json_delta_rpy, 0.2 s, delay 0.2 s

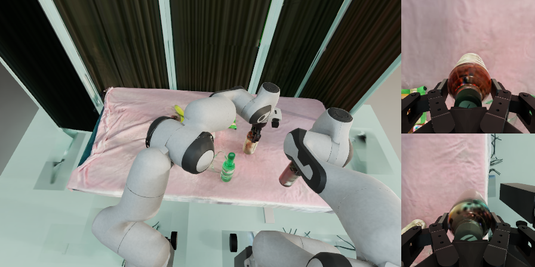R 343 -332 266, -1 1 -100, -100 2 1, 58. L 562 -187 146, -1 0 -100, -100 -1 1, 60. Camera -115 42 1098, 57 3 -82, 9 -100 2

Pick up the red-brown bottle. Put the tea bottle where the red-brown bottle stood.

{"right": {"rotation": {"roll": -0.1, "pitch": 0.0, "yaw": 0.1}, "grip": 0.22}, "left": {"position": {"x": -0.3, "y": 0.2, "z": -0.2}, "grip": 0.23}}
